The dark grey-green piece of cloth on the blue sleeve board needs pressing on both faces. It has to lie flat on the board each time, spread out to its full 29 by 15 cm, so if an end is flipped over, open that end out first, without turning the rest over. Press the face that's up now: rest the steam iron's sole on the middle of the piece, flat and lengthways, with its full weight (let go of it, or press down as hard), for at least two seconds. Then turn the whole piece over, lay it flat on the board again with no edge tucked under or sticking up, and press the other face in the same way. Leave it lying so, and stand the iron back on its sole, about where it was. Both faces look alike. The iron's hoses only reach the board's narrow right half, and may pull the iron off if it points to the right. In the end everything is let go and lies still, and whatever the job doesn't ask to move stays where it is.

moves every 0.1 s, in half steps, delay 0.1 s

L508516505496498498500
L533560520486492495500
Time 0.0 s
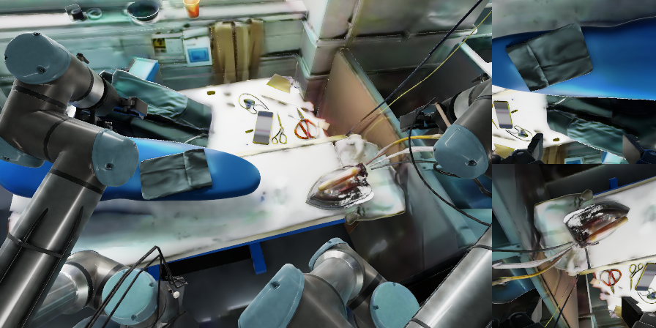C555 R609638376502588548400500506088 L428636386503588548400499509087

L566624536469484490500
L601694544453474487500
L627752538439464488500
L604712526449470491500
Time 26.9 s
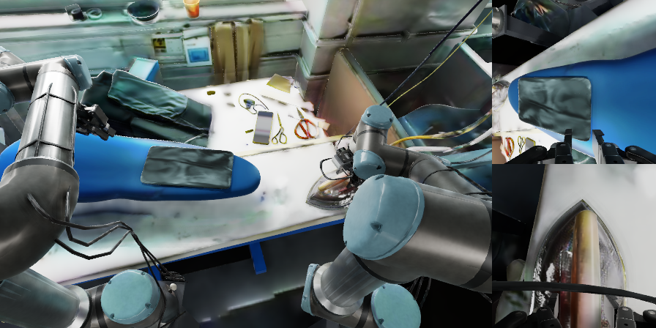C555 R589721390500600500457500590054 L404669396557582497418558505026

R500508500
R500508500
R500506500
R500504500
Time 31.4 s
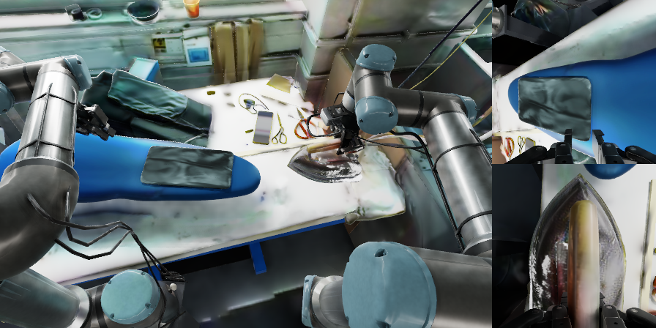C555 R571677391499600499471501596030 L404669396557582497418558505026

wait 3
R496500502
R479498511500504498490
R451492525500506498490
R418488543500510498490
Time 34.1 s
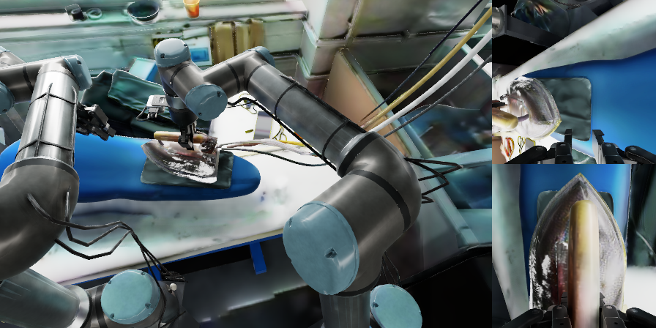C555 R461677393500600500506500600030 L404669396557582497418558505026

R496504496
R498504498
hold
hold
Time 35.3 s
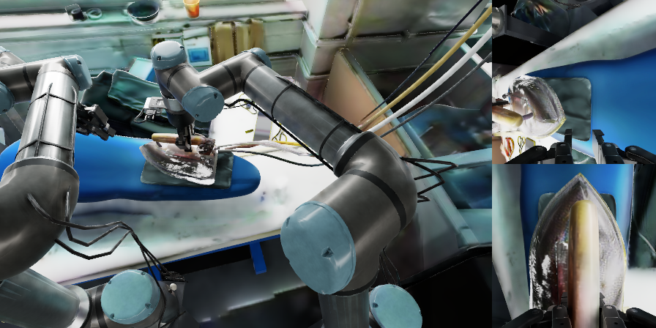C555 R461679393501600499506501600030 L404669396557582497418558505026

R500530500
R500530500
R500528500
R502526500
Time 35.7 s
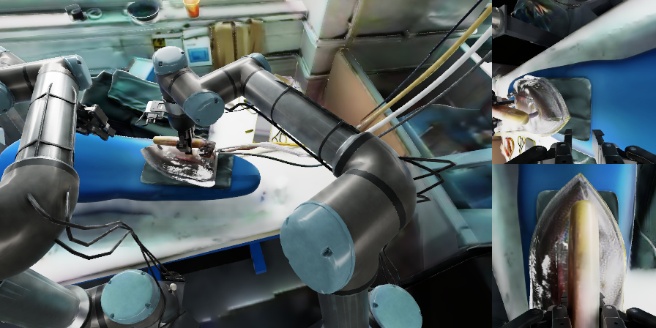C555 R461682393500600500506500600030 L404669396557582497418558505026

R502524500
R502524500
R502522500
R502520500
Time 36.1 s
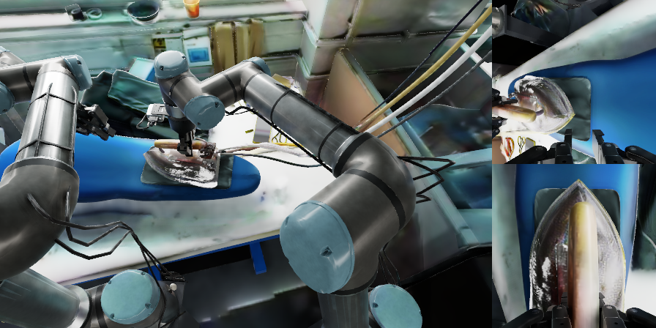C555 R461684393500600500506500600030 L404669396557582497418558505026

R502518500
R502518500
R502516500
R502516500
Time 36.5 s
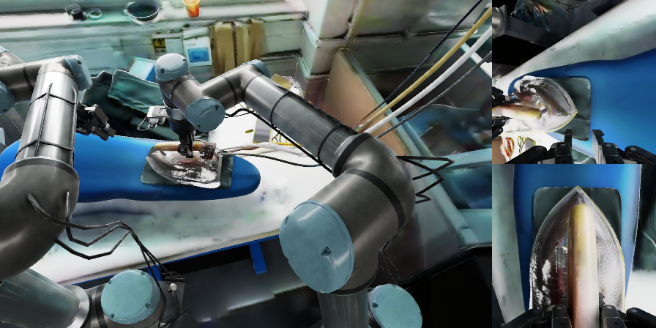C555 R461686393500600500506500600030 L404669396557582497418558505026

R502512500
R502512500
R502512500
R502512500
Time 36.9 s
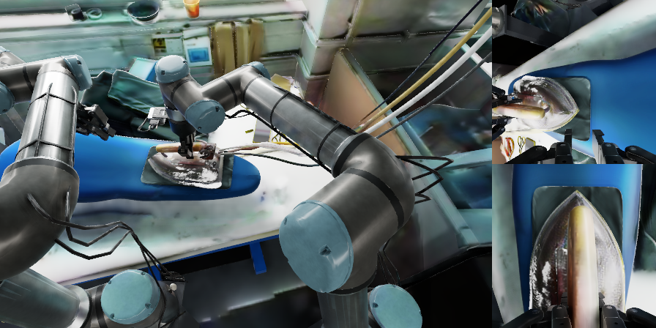C555 R461687393500600500506500600030 L404669396557582497418558505026

R502512500
R502512500
R502514500
R502512500
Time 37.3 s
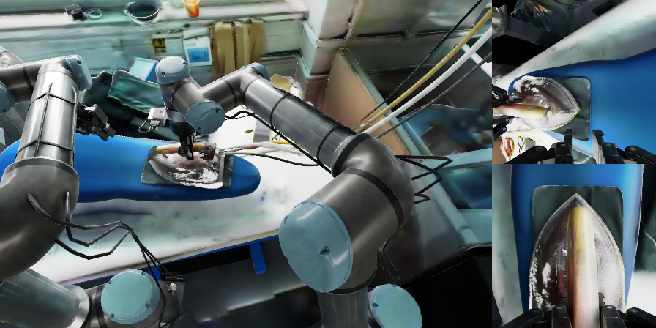C555 R460688393500600500506500600030 L404669396557582497418558505026

R502512500
R502512498
R502512498
R502512498
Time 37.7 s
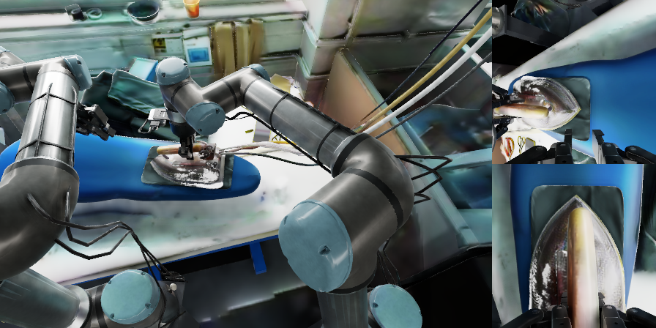C555 R460688393500600500506500600030 L404669396557582497418558505026

R502510498
R502510498
R502510498
R502510498
R504510498
R504508498
R504508498
R504508498
R504508498
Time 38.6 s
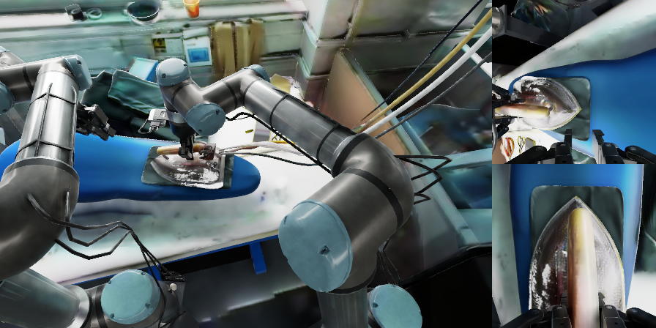C555 R460689393500600500506500600030 L404669396557582497418558505026

R504508498
R504508498
R504508498
R504508498
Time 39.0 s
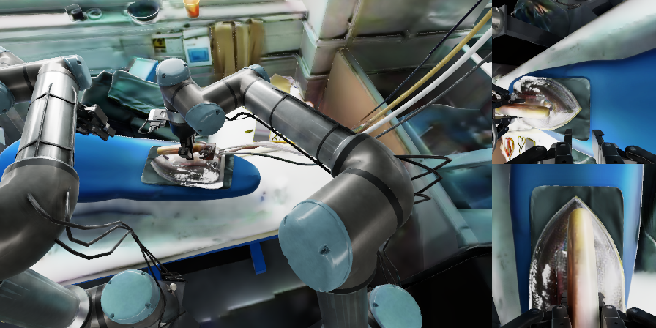C555 R460689393500600500506500600030 L404669396557582497418558505026

R504508498
R504508498
R504508498
R504508498
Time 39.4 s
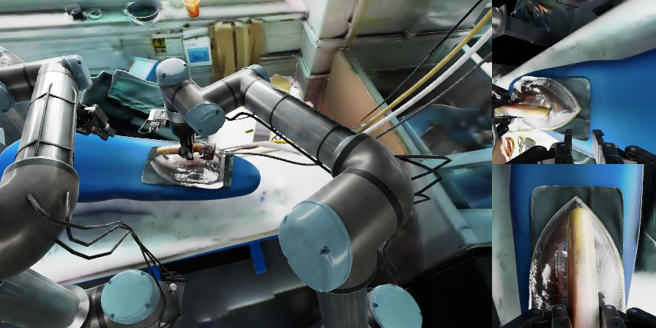C555 R460689393500600500506500600030 L404669396557582497418558505026

R504508498
R504508498
R504508498
R504508498
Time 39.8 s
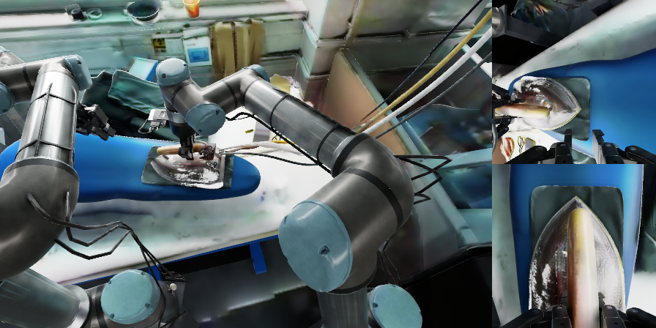C555 R460689393500600500506500600030 L404669396557582497418558505026

R504508498
R504508498
R504508498
R504508498
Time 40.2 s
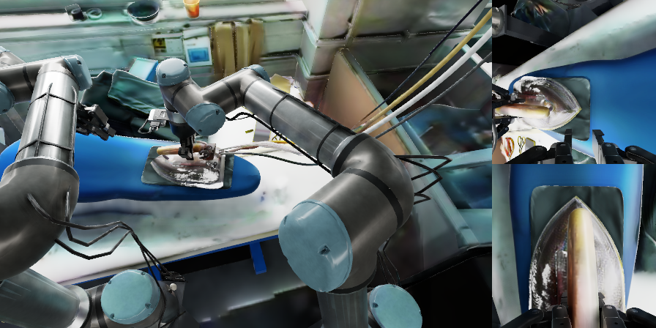C555 R460689393500600500506500600030 L404669396557582497418558505026

R504508498
R504508498
R504508498
R504508498
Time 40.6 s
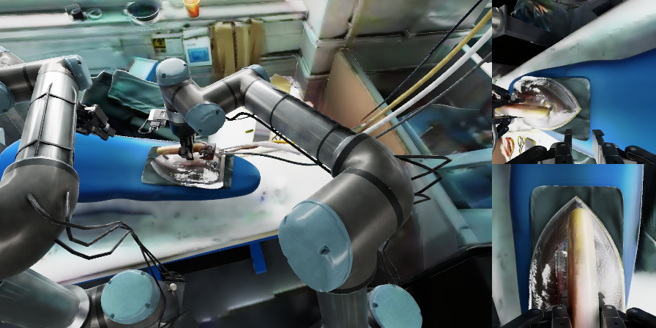C555 R460689393500600500506500600030 L404669396557582497418558505026

R504508498
R504508498
R504480498
R504452498
R504424498
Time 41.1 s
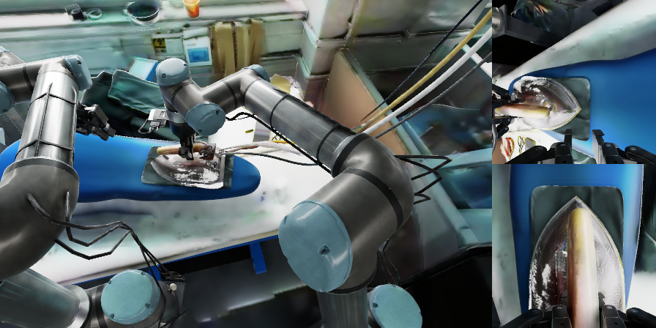C555 R461688393500600499506501600030 L404669396557582497418558505026

R500400500
R500414500
R500438500
R502462500
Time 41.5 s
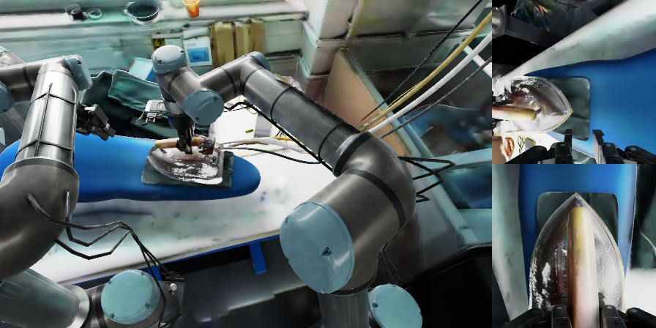C555 R461678393501600499506501600030 L404669396557582497418558505026

R502480500
R502488500
R502492500
R500494500
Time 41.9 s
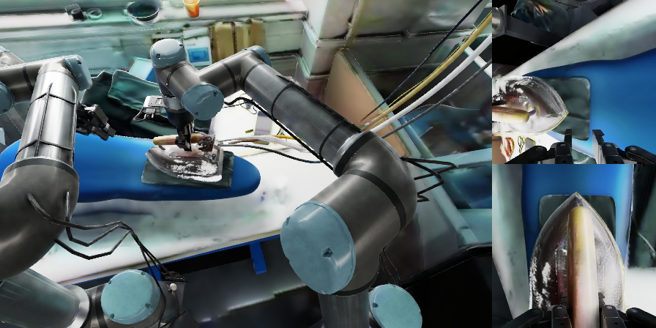C555 R461676393501600499506501600030 L404669396557582497418558505026

R500496500
hold
hold
hold
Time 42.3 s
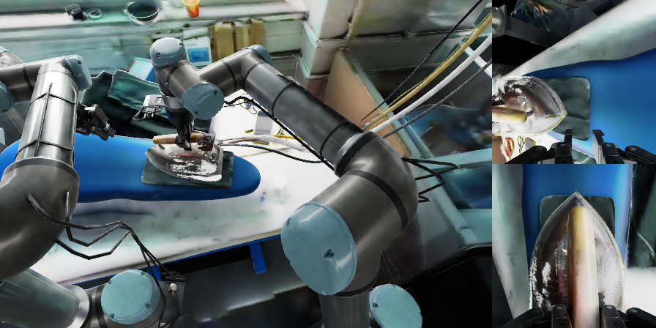C555 R461676393500600499506501600030 L404669396557582497418558505026

R518498507
R566492524502500502490
R639482544502498502490
R722476557
R697480546
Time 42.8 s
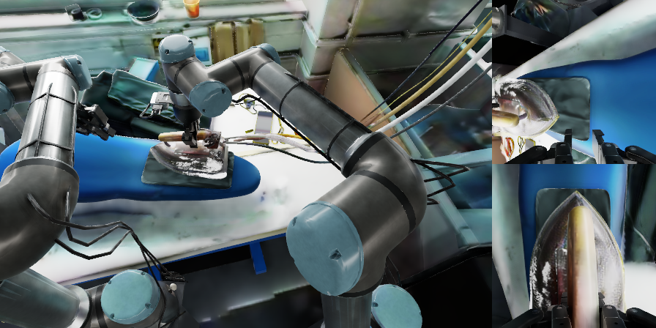C555 R471674396500600500506500600030 L404669396557582497418558505026

R751480539500496500490
R792484520
R741490511
R776496489498496498490
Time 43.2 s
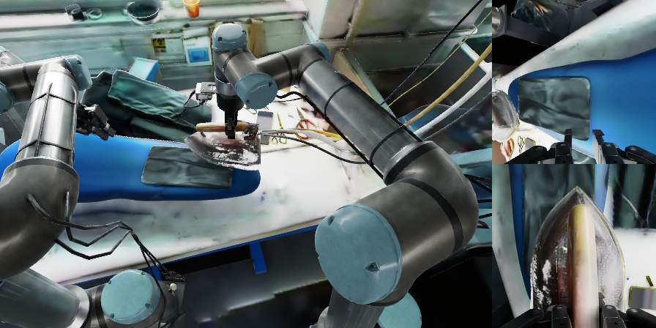C555 R502671401500600500505500600030 L404669396557582497418558505026

R701500484
R730508462
R741516441500496500490
R693516446
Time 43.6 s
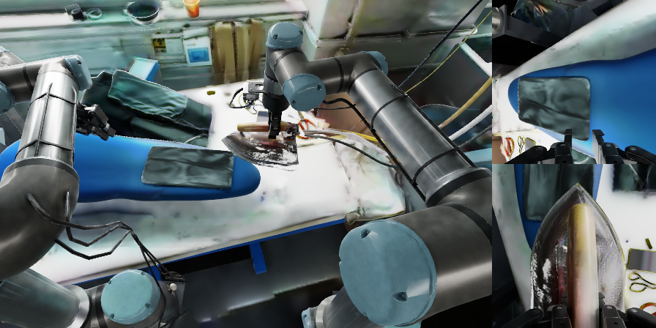C555 R529671399500600500504500600030 L404669396557582497418558505026

R690524434
R662526432
R631526440
R589520454
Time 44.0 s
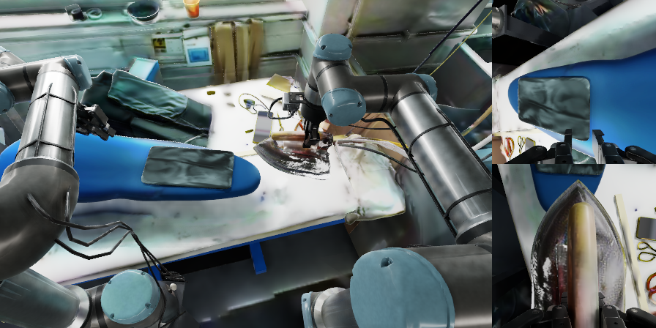C555 R552673391500600500503500600030 L404669396557582497418558505026

R552514471
R527510484
R512506493
R504504498
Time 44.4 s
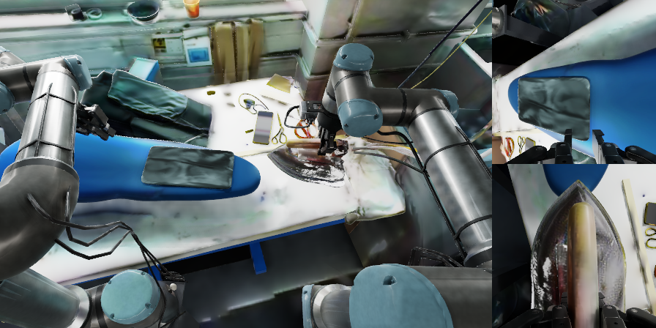C555 R559674387500600500503500600030 L404669396557582497418558505026

hold
R496500502
R496500502
R496500502
R496500502
R496498502
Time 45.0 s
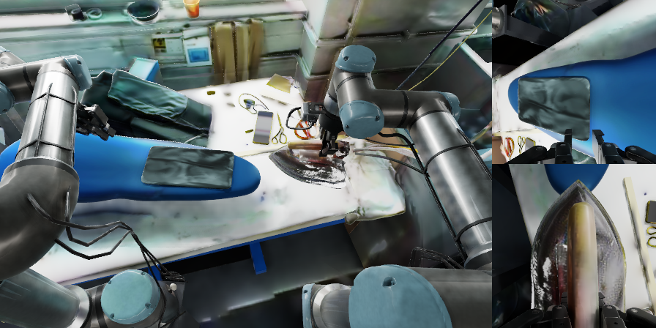C555 R559675387500600500503500600030 L404669396557582497418558505026

L506504502498500502500
L524512505494502506500
L551526511491504513500
L585542519485506519500
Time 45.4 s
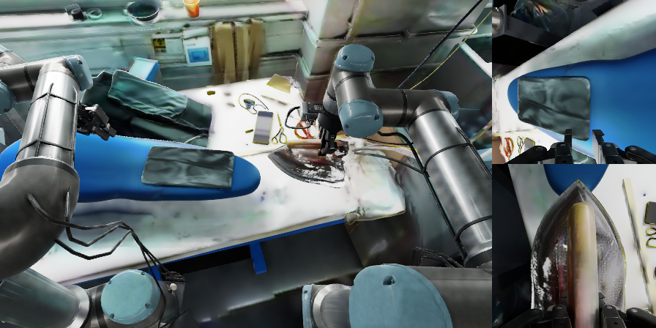C555 R558675388500600500502500600030 L406670396556583495418556504026

L620558523482510527500
L652572525480510535500
L680582523481512543500
L701590518485510549500
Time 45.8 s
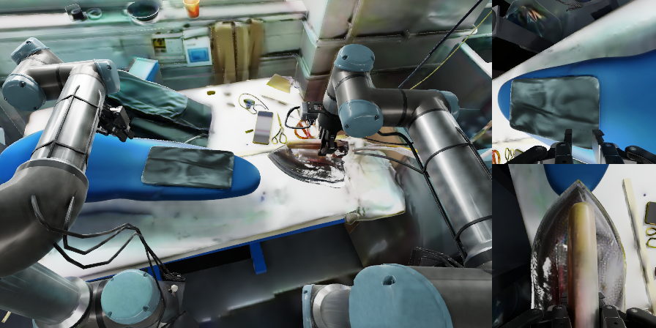C555 R558675388500600500502500600030 L421677399546588487412547503026

L719592511491508553500
L730592500499506554500
L734588490507504554500
L733582478513502549500
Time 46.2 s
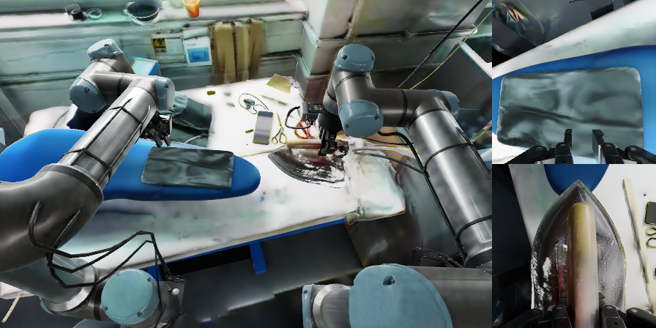C555 R558675388500600500502500600030 L447688401525595482404526505026

L724574466521500545500
L712566457524500537500
L691556452526498530500
L667546452525498522500
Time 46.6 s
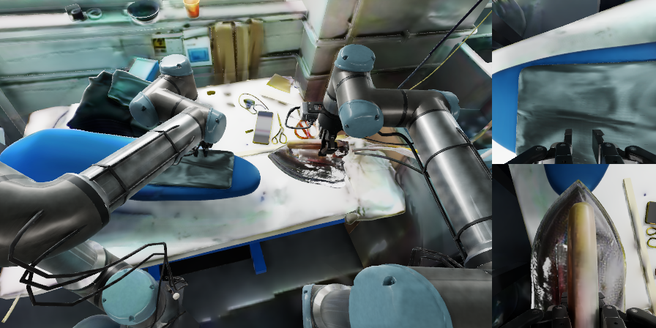C555 R558675387500600500502500600030 L473697397507599489401508507026

L636536456523498517500
L600524464519498511500
L563516476512500505500
L537508486508500502500
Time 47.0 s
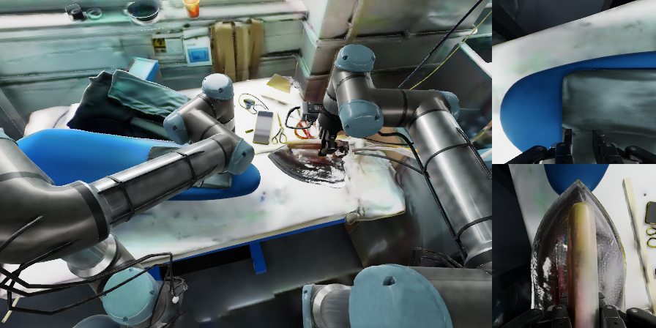C555 R558675387500600500502500600030 L489701392500600498400500506026

L518504493
L508502496
L504500498
hold
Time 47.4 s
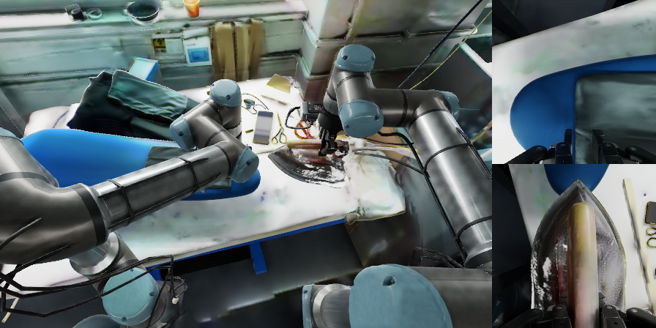C555 R558675387500600500502500600030 L491702391500600500400500507026

hold
hold
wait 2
L500502500498500502513
L500504500498498502513
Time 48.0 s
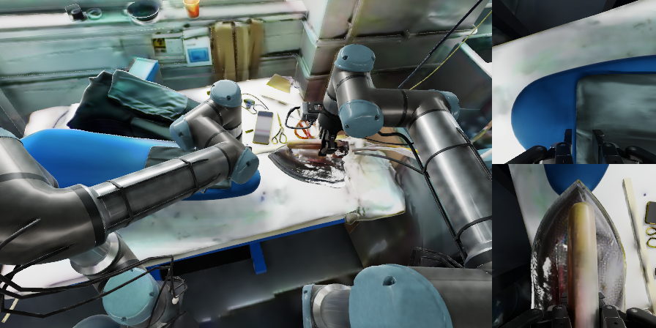C555 R558675387500600500502500600030 L491702391500600500400500507026

L502506502498498502513
L504506502500498500513
L504508504
L504508504
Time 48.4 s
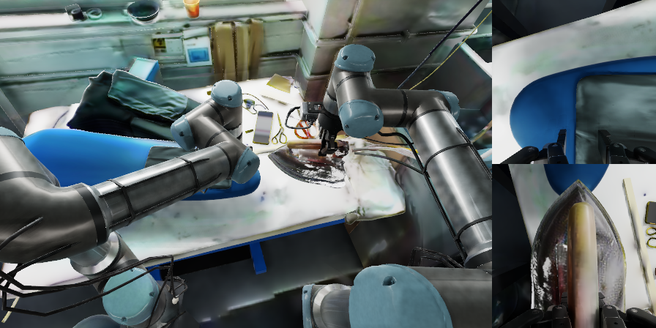C555 R558675387500600500502500600030 L491702391500600500400500506039

L504508502500498500500
L504510502
L504508502
L502508502
